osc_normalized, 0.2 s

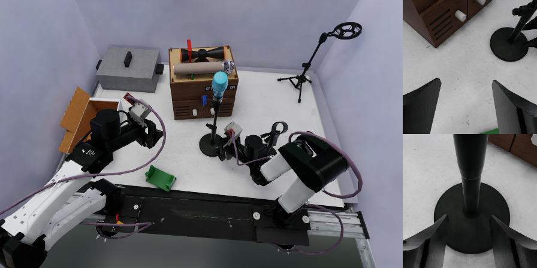R 268 -68 62, 63 73 -25, 76 -65 -1, 46. L 230 159 208, 74 -60 -31, -62 -79 3, 57. Camera -188 -13 849, 53 2 -85, 7 -100 2

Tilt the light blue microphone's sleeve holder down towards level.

[-0.084, -0.079, 0.053, -0.008, -0.021, -0.006, -0.06, 0.024, -0.138, -0.101, -0.020, -0.028, -0.103, -0.32]
